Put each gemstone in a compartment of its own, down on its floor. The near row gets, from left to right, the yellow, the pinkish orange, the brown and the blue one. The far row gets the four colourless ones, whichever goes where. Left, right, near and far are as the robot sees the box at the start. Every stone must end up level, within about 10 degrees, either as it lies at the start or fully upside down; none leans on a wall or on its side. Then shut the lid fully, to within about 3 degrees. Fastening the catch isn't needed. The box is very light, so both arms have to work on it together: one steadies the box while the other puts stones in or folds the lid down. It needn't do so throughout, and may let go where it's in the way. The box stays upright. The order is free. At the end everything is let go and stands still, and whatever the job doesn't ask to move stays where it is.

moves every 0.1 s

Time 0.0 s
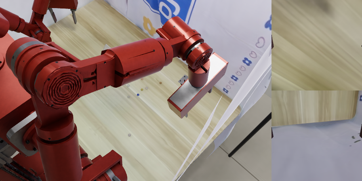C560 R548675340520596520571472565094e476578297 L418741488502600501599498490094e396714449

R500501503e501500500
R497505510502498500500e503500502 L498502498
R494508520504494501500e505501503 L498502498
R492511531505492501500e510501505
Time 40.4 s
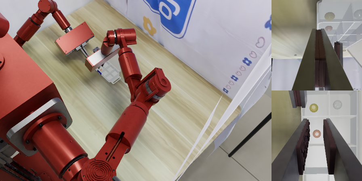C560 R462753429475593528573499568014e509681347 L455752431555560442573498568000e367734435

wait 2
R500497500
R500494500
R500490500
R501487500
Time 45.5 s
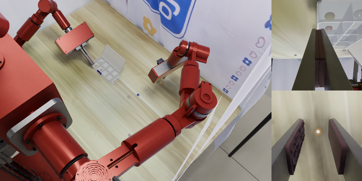C560 R531752411485596523582499557025e540669327 L455752431555560442573498568000e367734435

R500512499
R501510499
R501511500
R501507500
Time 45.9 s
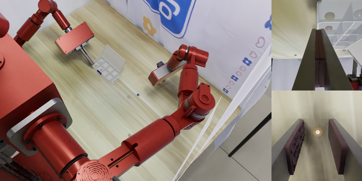C560 R532757411485596523582499557025e540671327 L455752431555560442573498568000e367734435

R500504500
R500506500
R500505501
R500503500
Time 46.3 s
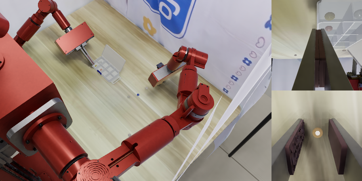C560 R532759411485596523582499557025e539672327 L455752431555560442573498568000e367734435

R500502500
hold
R500501500500500500482
R500501500500500500482
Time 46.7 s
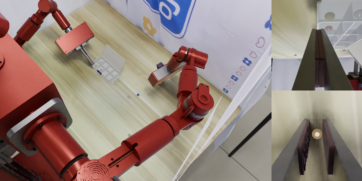C560 R531759411484596523582499557011e539673327 L455752431555560442573498568000e367734435

R501501499500500500495
hold
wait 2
R499497500
R500493500
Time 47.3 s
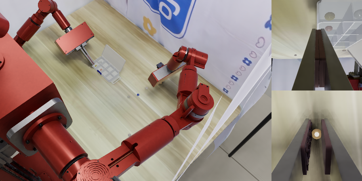C560 R531759411484596523582499557009e539672327 L455752431555560442573498568000e367734435

R500489500
R500486500
R501486500
R500486500
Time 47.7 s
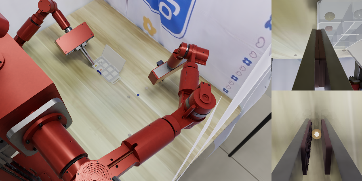C560 R531754411485596523582499558009e540670327 L455752431555560442573498568000e367734435

R500491500
R501498500
hold
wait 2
R485501502499499500500e495502505
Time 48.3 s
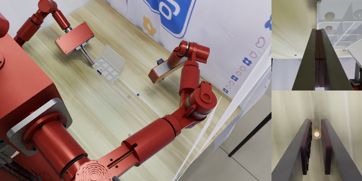C560 R531752411485596523582499557009e539669328 L455752431555560442573498568000e367734435

R446504508497495500500e483509517
R405504512497492500500e468516528
R382498512499491500500e459519532
R382490510501492500500e454519531
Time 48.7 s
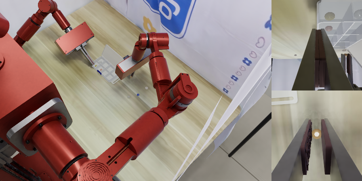C560 R491752416483597519576501565009e527675338 L455752431555560442573498568000e367734435

R402484507503494500500e458515524
R438488503503497501500e473509514
R476495501e490503505
R497499500
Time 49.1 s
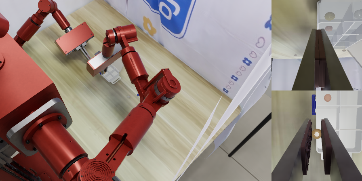C560 R467747417481596521573499569009e517678344 L455752431555560442573498568000e367734435

hold
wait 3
R499501502
R499502505
R499503508
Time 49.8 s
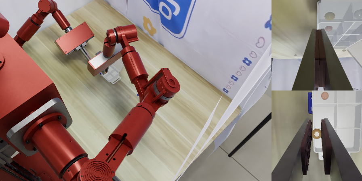C560 R468748418482596520573500568009e516678345 L455752431555560442573498568000e367734435

R498503510
R498502506
R498502505500499499500
R499503507
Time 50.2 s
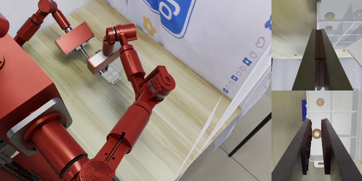C560 R468750421482596520573499568009e512678346 L455752431555560442573498568000e367734435

R498503505
R499503503
R499503503
R499505502
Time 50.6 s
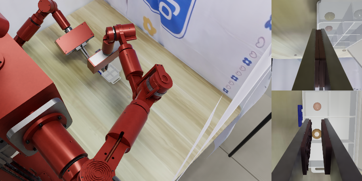C560 R467751423482596520573499568009e511678347 L455752431555560442573498568000e367734435

R500506500
R500505500
R500503500
R501502500
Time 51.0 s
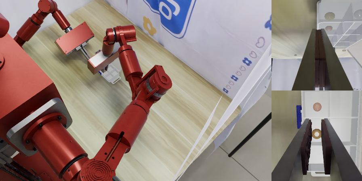C560 R467753423482596520573499568009e510679347 L455752431555560442573498568000e367734435

R500502500
R500501500500500500505
R500500500500500500505
hold
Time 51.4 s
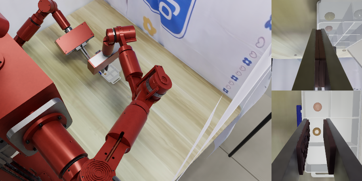C560 R467753423482596520573499568014e510679347 L455752431555560442573498568000e367734435

hold
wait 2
R500497500
R500494500
R500492500
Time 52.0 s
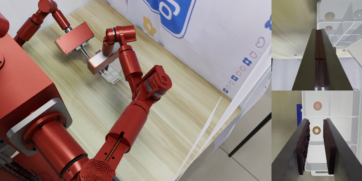C560 R467752423482596520573499569014e510679347 L455752431555560442573498568000e367734435

R500490500
R500492500500500500511
R500496500500500500511
hold
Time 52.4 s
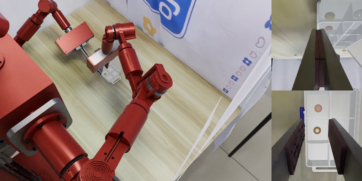C560 R467750423482596520573499569025e511677347 L455752431555560442573498568000e367734435

hold
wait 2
R510500497501499499500e509499496
R535503488501496497500e530495487
R561506473500494496500e550489474
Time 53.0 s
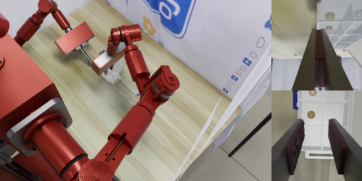C560 R476750419483596520569497572025e519675343 L455752431555560442573498568000e367734435

R573507456498493496500e562483461
R571507444496494498500e560480454
R557506444496496500500e549480455
R534503461497498500500e529486469
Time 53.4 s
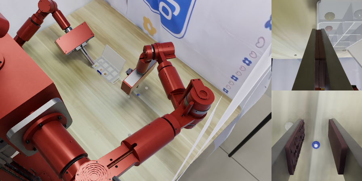C560 R503753397485598514564499577025e541668326 L455752431555560442573498568000e367734435

R513500485e510495489
R502500498
hold
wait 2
R501505500
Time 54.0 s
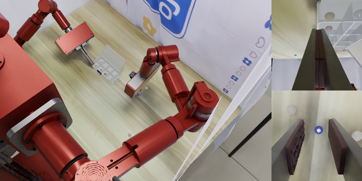C560 R505753395485598514563499577025e543667324 L455752431555560442573498568000e367734435

R503510500
R502511500
R501511500
R500506500
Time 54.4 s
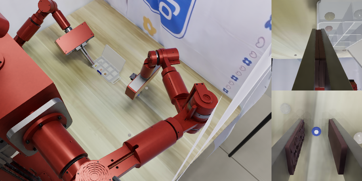C560 R505757395484598514563499578025e543669324 L455752431555560442573498568000e367734435

R500504500
R500506500
R500505500
R500504500
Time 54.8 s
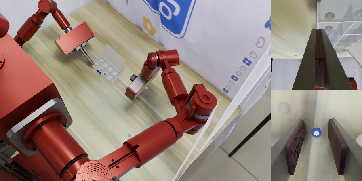C560 R506759395484598514563499578025e543670324 L455752431555560442573498568000e367734435

R500503500
hold
R500501500500500500482
R500501500500500500482
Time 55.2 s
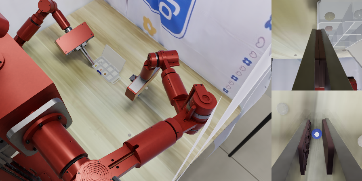C560 R505759395484598514563499578011e542671324 L455752431555560442573498568000e367734435

hold
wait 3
R501496500
R500492500
R500488500
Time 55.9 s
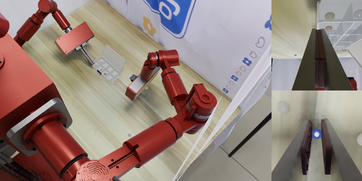C560 R506758395485598513563499578010e543670324 L455752431555560442573498568000e367734435

R500486500
R500486501
R500486501
R500491500
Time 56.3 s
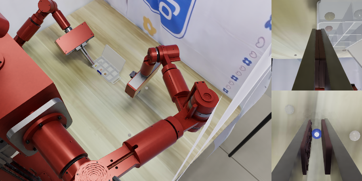C560 R506752395485598514563499578010e543667324 L455752431555560442573498568000e367734435

R500497500
hold
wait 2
R491499508e494504507
R471499527501503500500e477513524
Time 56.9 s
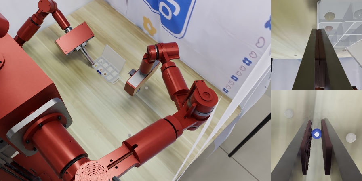C560 R503751399485598514564498577010e540668327 L455752431555560442573498568000e367734435

R446499544503506500500e459522539
R429497546502508502500e446524543
R430495536501508503500e446520536
R452496520500505502500e463512522
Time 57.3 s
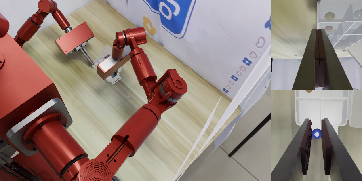C560 R476750415485597519572498569010e521676342 L455752431555560442573498568000e367734435

R479498507e484504508
R497500501
hold
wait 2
R497502501
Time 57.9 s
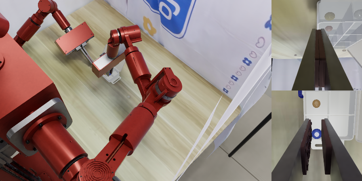C560 R474750416484597518573499569010e518677344 L455752431555560442573498568000e367734435

R495504503
R498503502
R498502501
R497503502
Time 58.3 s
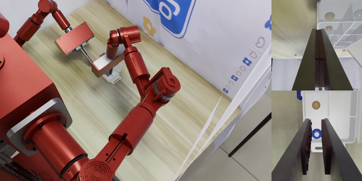C560 R473751417484597518573499568010e517678344 L455752431555560442573498568000e367734435

R497502502
R499502501
R500504500
R500503500
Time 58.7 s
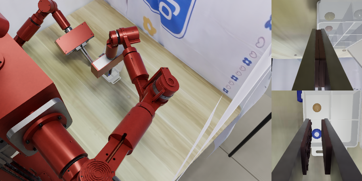C560 R472752418484597518573499568010e516678345 L455752431555560442573498568000e367734435

R500502500
R500501500500500501505
R500500500500500501505
hold
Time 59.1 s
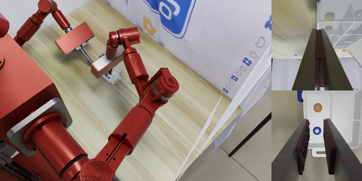C560 R472753417484597518573499568014e516679344 L455752431555560442573498568000e367734435

hold
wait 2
R500497500
R500494500
R500492500
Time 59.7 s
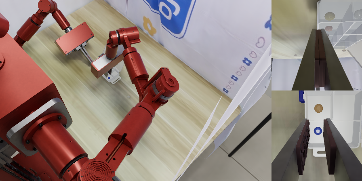C560 R472752417484597518573500569014e516678345 L455752431555560442573498568000e367734435

R500490500
R501493500500500500511
R501496500500500500511
hold
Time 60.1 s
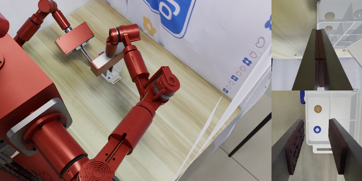C560 R472749417484597518573500569025e517677345 L455752431555560442573498568000e367734435

hold
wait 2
R501500499500499500500e503500499
R507502494501495500500e509498495
R514504489501489500500e518496490
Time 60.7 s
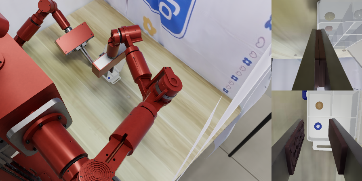C560 R474749416482597518569499573025e520676343 L455752431555560442573498568000e367734435

R521505483501485500500e524493487
R524506478501483501500e529491482
R527506474501483502500e530489479
R527505471501483503500e531488477
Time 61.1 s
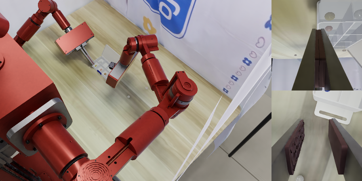C560 R484752405476596514547499588025e531672335 L455752431555560442573498568000e367734435

R525503470501484503500e528487476
R523502471501486503500e525488477
R519501475501489504500e521489479
R514500480500493503500e515492483
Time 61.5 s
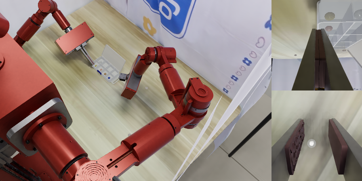C560 R492753394469594510529500596025e541668326 L455752431555560442573498568000e367734435

R508499488500496502500e509495490
R503500496e504498495
hold
hold
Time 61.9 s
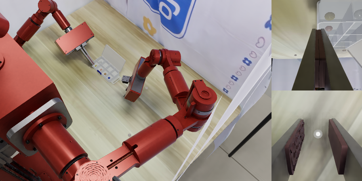C560 R494752392467594509527500596025e543667324 L455752431555560442573498568000e367734435

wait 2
R501505500
R501510499
R501511499
R501511500
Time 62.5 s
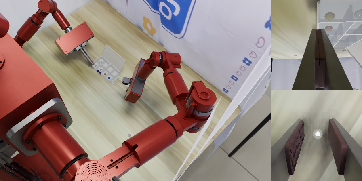C560 R494756392467594509526500596025e543668324 L455752431555560442573498568000e367734435

R501509500
R500507500
R500505500
R500504500
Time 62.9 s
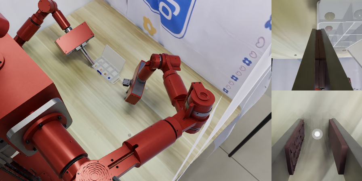C560 R494758392467594509526500596025e542670324 L455752431555560442573498568000e367734435

R500503500
hold
R500501500500500500482
R500500500500500500482
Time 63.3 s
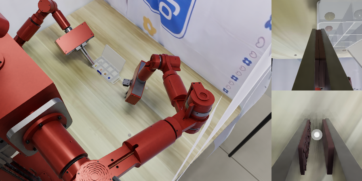C560 R494759392467594510526499596011e542670324 L455752431555560442573498568000e367734435

hold
hold
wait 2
R500496500
R500492500
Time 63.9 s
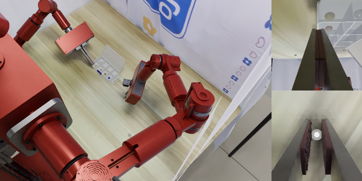C560 R494758392467594509526500597010e542670324 L455752431555560442573498568000e367734435

R500489500
R500486500
R500486500
R500486500
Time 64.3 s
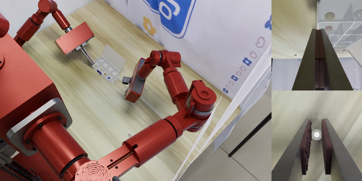C560 R494754392467594509526500597010e543667324 L455752431555560442573498568000e367734435

R500491500
R500497500
hold
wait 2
R497500509501502499500e497502504
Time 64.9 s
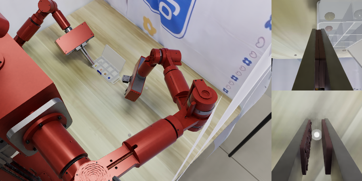C560 R494751392468594509527499596010e542666325 L455752431555560442573498568000e367734435

R490499530503507499500e487509515
R479497552505513499500e474516526
R469496565505518500500e462521534
R461496566504521502500e453522536
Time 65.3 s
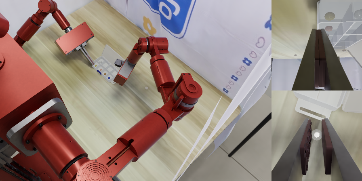C560 R485750416472593523549493587010e531673336 L455752431555560442573498568000e367734435

R456496558502523504500e449520533
R456498545500522506500e451516527
R462500529498517506500e460511519
R476500515498510504500e475506511
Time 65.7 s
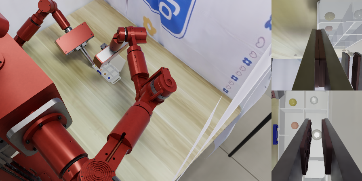C560 R469749433473591530572498569010e513679346 L455752431555560442573498568000e367734435

R490500505499503502500e490502504
hold
hold
hold
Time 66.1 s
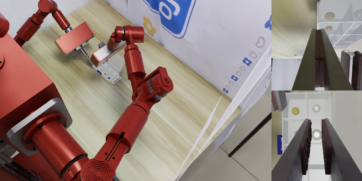C560 R467749434473591530573499568010e510679347 L455752431555560442573498568000e367734435

hold
R498502501
R496504502501500499500
R498503501
R498503501
